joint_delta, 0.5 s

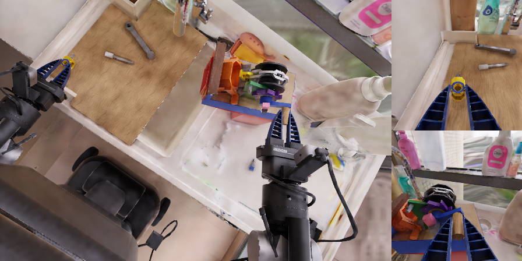R joints 4 -57 -18 -132 -62 37 -84, 471 -261 270, 89 39 -22, 40 -92 -3, 18. L joints 52 17 -6 -143 -24 17 52, 284 301 70, 94 12 -33, 13 -99 2, 24. Camera 249 -71 743, 15 -8 -98, 56 -81 15

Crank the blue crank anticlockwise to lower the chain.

R469504489438554564583482 L500500500500500500500476
